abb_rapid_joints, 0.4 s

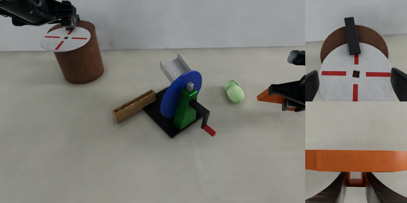R joints -11 104 -55 5 25 -5, 376 -362 54, 33 -5 -94, -18 -98 -1, 22. L joints -8 103 -81 12 23 -14, 516 243 219, 75 -3 -67, -4 -100 0, 88. Camera 8 -15 451, 69 2 -72, 1 -100 -1
T_ROB_R: MoveAbsJ [-10.7,104.5,-55.4,5.1,25.0,-4.9], vmax, fine, tool0;
T_ROB_R: g_MoveTo 21.8;
T_ROB_L: MoveAbsJ [-7.7,103.3,-80.8,11.8,23.3,-14.2], vmax, fine, tool0;
T_ROB_L: g_MoveTo 88.2;

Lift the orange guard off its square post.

T_ROB_R: MoveAbsJ [-11.5,107.8,-53.2,5.4,18.8,-5.1], vmax, fine, tool0;
T_ROB_R: g_MoveTo 0.0;
T_ROB_L: g_MoveTo 88.4;
